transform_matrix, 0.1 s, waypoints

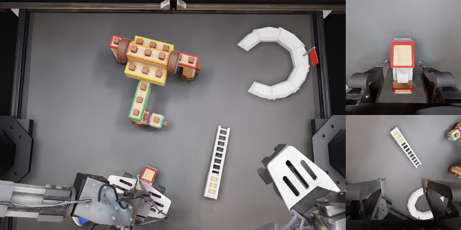R -46 -171 277, 5 14 -99, 77 63 13, 55. L -85 71 27, 0 0 -100, -37 -93 0, 55. Camera 3 0 712, 14 0 -99, 0 -100 0
right matrix: -0.639 0.767 0.048 -0.046 0.765 0.629 0.138 -0.171 0.076 0.125 -0.989 0.277; gripper: 0.055
left matrix: 0.928 -0.371 0.001 -0.085 -0.371 -0.928 -0.003 0.071 0.002 0.002 -1.000 0.027; gripper: 0.055

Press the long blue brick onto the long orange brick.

right matrix: -0.640 0.767 0.048 -0.045 0.765 0.630 0.135 -0.170 0.073 0.123 -0.990 0.278; gripper: 0.056
left matrix: 0.928 -0.373 0.001 -0.085 -0.373 -0.928 -0.002 0.071 0.002 0.001 -1.000 0.027; gripper: 0.056
